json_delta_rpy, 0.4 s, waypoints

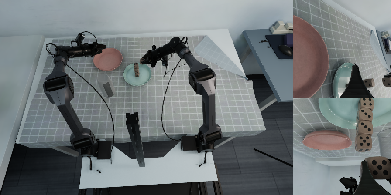R 451 -2 148, 8 79 -61, -100 10 0, 26. L 516 241 193, 50 -74 -45, -20 -61 77, 49. Camera -196 -7 937, 46 0 -89, -4 -100 -2

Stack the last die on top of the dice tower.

{"right": {"position": {"x": 3.6, "y": 28.4, "z": -5.3}, "rotation": {"roll": 0.5, "pitch": -0.3, "yaw": -2.8}, "grip": 0.00}, "left": {"position": {"x": -0.5, "y": -0.3, "z": -1.2}, "rotation": {"roll": 0.0, "pitch": 0.3, "yaw": 0.0}, "grip": 0.50}}
